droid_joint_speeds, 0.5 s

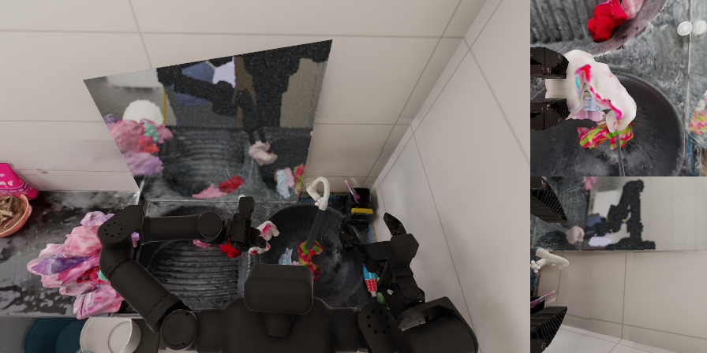R joints -90 -160 12 -158 -168 32 -8, 268 -232 481, 95 12 -28, 13 -99 1, 105. L joints 82 129 74 -132 160 10 62, 329 47 88, 15 -26 -95, -12 -96 25, 21. Camera -102 47 1264, 53 -2 -85, -1 -100 2

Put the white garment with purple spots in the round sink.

[0.00, 0.00, 0.00, 0.00, 0.00, 0.00, 0.00, 0.00, 0.15, 0.31, 0.03, -0.06, -0.07, -0.43, -0.01, 0.99]
